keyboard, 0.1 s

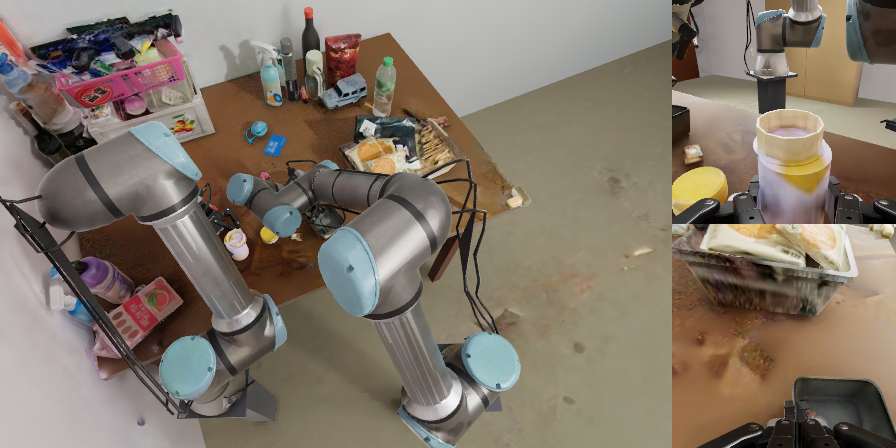R -49 1014 624, 59 76 28, 54 -11 -84, 4. L -282 1011 500, 76 37 -53, -57 0 -82, 52. Camera 1055, 0 87 49, 100 0 0

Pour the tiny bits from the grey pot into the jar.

R> r5 x4 L> x39
